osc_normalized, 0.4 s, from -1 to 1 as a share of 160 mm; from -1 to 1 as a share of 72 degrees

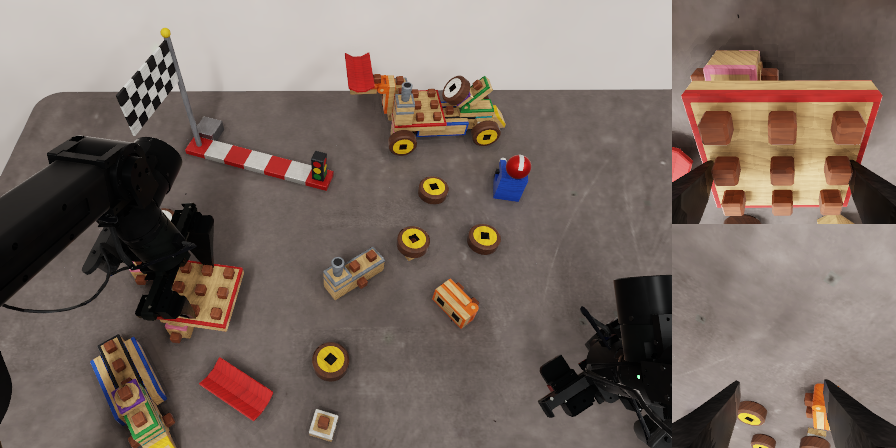R 238 -308 107, 42 -1 -91, -43 88 -21, 49. L 371 170 77, -5 -25 -97, 98 -19 0, 77. Camera 19 -5 714, 58 -3 -81, -4 -100 0

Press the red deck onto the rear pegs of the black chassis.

[0.000, 0.000, 0.000, 0.000, 0.000, 0.000, -0.13, 0.006, -0.005, -0.016, 0.000, 0.002, -0.001, -0.46]
